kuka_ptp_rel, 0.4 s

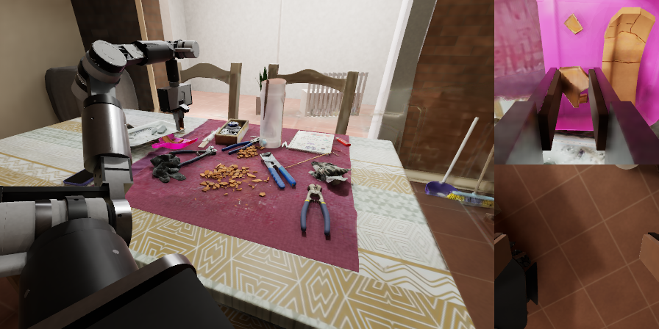R joints 105 60 -66 -114 -26 -78 -148, 333 -530 157, 29 4 -96, 1 -100 -4, 74. L joints -67 38 96 -49 -137 91 100, 498 944 69, 0 0 -100, -91 -41 0, 16. Torso joints 271. Base. Head 50 28. Camera 105 38 387, 57 68 -46, 77 -64 0

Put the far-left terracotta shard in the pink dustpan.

L: PTP_REL {A1 0.28, A2 -0.43, A3 0.28, A4 1.35, A5 0.06, A6 0.37, A7 -0.81}
L: GRIP(13.8)
